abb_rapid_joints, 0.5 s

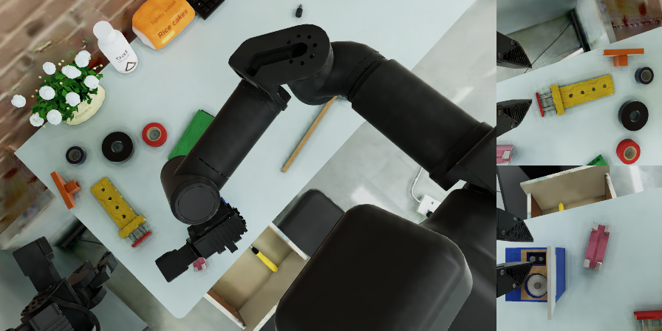R joints -80 -6 101 -97 -131 70 -55, 245 59 99, 0 0 -100, 98 -21 0, 26. L joints -27 70 -26 -117 118 71 44, 380 283 170, 30 -18 -94, -34 -94 8, 41. Camera 199 22 998, 11 -12 -99, -73 -69 0
T_ROB_R: MoveAbsJ [-80.4,-5.8,101.3,-97.2,-131.5,69.5,-55.1], vmax, fine, tool0;
T_ROB_R: g_MoveTo 26.5;
T_ROB_L: MoveAbsJ [-27.0,70.4,-26.1,-116.8,118.0,70.8,44.4], vmax, fine, tool0;
T_ROB_L: g_MoveTo 40.6;

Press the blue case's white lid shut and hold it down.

T_ROB_R: MoveAbsJ [-80.7,-18.1,97.2,-109.5,-130.3,68.2,-54.5], vmax, fine, tool0;
T_ROB_R: g_MoveTo 66.8;
T_ROB_L: g_MoveTo 41.4;
